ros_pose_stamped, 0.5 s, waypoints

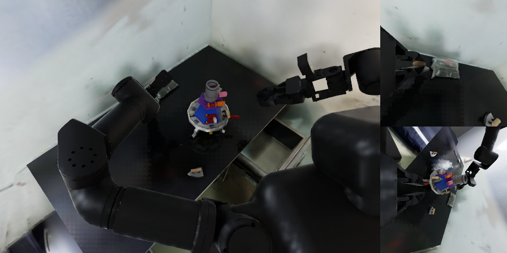R 419 -44 181, 35 74 -58, 91 -42 1, 21. L 609 379 86, 71 2 -70, -56 -58 -59, 11. Camera -29 326 767, 54 -12 -83, -21 -98 1
right_pose: {position: {x: 0.4194, y: -0.0440, z: 0.1810}, orientation: {x: -0.749, y: -0.479, z: -0.389, w: 0.243}}
right_gripper: {position: 0.0210}
left_pose: {position: {x: 0.6095, y: 0.3792, z: 0.0857}, orientation: {x: -0.821, y: 0.419, z: -0.340, w: 0.184}}
left_gripper: {position: 0.0111}

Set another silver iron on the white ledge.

right_pose: {position: {x: 0.4194, y: -0.0440, z: 0.1810}, orientation: {x: -0.749, y: -0.479, z: -0.388, w: 0.244}}
right_gripper: {position: 0.0209}
left_pose: {position: {x: 0.5706, y: 0.3237, z: 0.1186}, orientation: {x: -0.737, y: 0.477, z: -0.477, w: -0.037}}
left_gripper: {position: 0.0000}
